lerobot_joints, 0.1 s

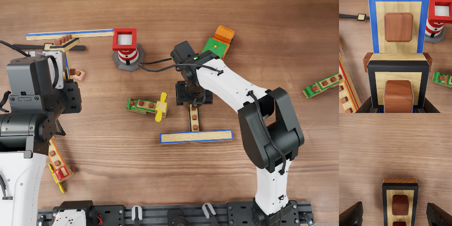R joints 29 120 86 -54 1 27, 350 -65 27, 2 1 -100, 2 -100 -1, 61. L joints 0 65 70 -55 -3 -1, 300 257 268, 64 6 -77, 5 -100 -3, 31. Camera 27 25 885, 31 -2 -95, -3 -100 1
{"right_j1.pos": 28.7, "right_j2.pos": 120.3, "right_j3.pos": 86.0, "right_j4.pos": -54.3, "right_j5.pos": 0.5, "right_j6.pos": 26.8, "right_grip.pos": 64, "left_j1.pos": -0.5, "left_j2.pos": 64.5, "left_j3.pos": 69.9, "left_j4.pos": -55.5, "left_j5.pos": -3.0, "left_j6.pos": -1.4, "left_grip.pos": 33}

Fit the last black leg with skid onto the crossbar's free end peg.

{"right_j1.pos": 28.5, "right_j2.pos": 120.5, "right_j3.pos": 83.8, "right_j4.pos": -53.5, "right_j5.pos": 0.2, "right_j6.pos": 26.7, "right_grip.pos": 66, "left_j1.pos": -0.5, "left_j2.pos": 64.5, "left_j3.pos": 69.9, "left_j4.pos": -55.5, "left_j5.pos": -3.0, "left_j6.pos": -1.4, "left_grip.pos": 0}
